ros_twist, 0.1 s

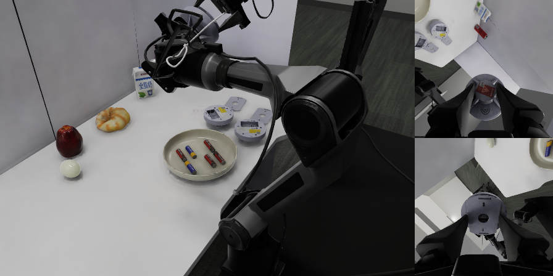R 256 45 397, 18 90 -40, -65 -20 -74, 60. L 265 97 373, 47 -86 -19, 68 23 69, 43. Camera -159 683 651, 43 -67 -60, -84 -54 -1

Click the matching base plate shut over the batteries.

right_twist: {linear: {x: 0.000, y: -0.005, z: 0.001}, angular: {x: 0.00, y: 0.00, z: 0.00}}
right_gripper: {position: 0.045}
left_twist: {linear: {x: 0.003, y: 0.002, z: -0.001}, angular: {x: 0.00, y: 0.00, z: 0.00}}
left_gripper: {position: 0.020}
